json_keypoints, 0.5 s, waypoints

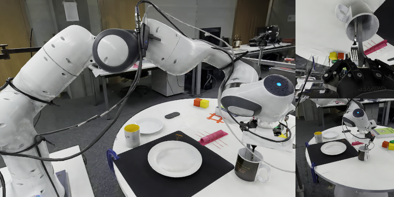R 788 -217 148, 47 34 -82, -59 81 0, 36. Camera 126 -581 577, 42 83 -37, 89 -46 -4
{"arm": {"points": [732.3, -258.3, 246.2, 804.8, -239.7, 148.3, 771.6, -194.7, 148.2]}}

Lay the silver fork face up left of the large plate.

{"arm": {"points": [731.0, -257.4, 247.3, 792.5, -223.9, 149.4, 780.5, -207.8, 149.4]}}
